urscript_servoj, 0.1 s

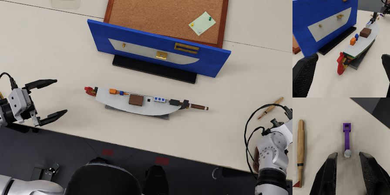R joints -35 -74 45 27 113 14 -35, 310 -428 31, 49 -50 -71, -71 -70 0, 29. L joints -18 102 -65 -1 -91 -51 -53, 247 213 164, 57 -80 -20, -82 -57 -4, 81. Camera 82 -54 940, 26 5 -96, 20 -98 0
servoj([-0.6143, -1.2869, 0.7768, 0.4627, 1.9657, 0.2486, -0.6097]) # right
rq_move(164) # right
servoj([-0.3116, 1.7867, -1.1320, -0.0199, -1.5905, -0.8944, -0.9175]) # left
rq_move(3) # left

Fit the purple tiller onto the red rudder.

servoj([-0.6177, -1.2815, 0.7449, 0.4658, 1.9510, 0.2611, -0.6185]) # right
servoj([-0.2902, 1.7998, -1.1497, -0.0385, -1.6228, -0.8932, -0.9117]) # left
rq_move(0) # left
